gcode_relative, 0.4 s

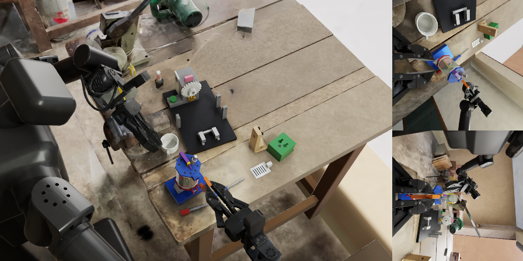R 385 -234 165, -8 99 -8, 100 8 1, 10. L 317 -22 140, 27 -79 -55, -59 -58 55, 26. Camera 103 -640 1211, 27 47 -84, 87 -49 0

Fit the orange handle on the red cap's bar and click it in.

T1 G91 G1 X-4.5 Y0.5 Z-11.5 A1.6 B1.5 C-0.8 S0.0
T2 G91 G1 X0.0 Y0.0 Z0.0 A0.0 B0.0 C0.0 S26.8
